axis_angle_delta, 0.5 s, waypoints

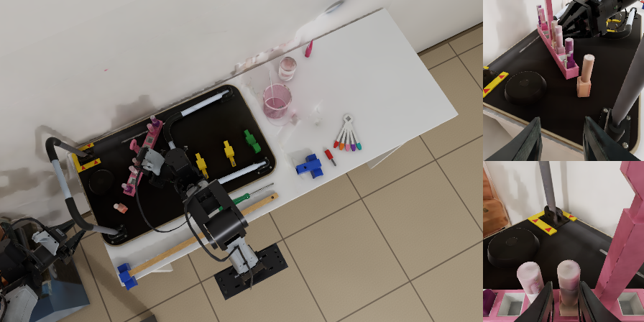R 430 -92 68, 67 67 -32, 71 -71 0, 22. L 328 132 104, 39 -85 -34, -92 -40 -4, 36. Camera 15 -224 1249, 23 -12 -97, -45 -89 0

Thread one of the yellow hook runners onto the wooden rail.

right position: -2.2 -3.2 3.1; rotation: -0.51 0.48 -0.71 2.5; gripper: 2.1
left position: -11.3 -3.0 -0.2; rotation: 0.76 0.27 -0.59 16.7; gripper: 3.6
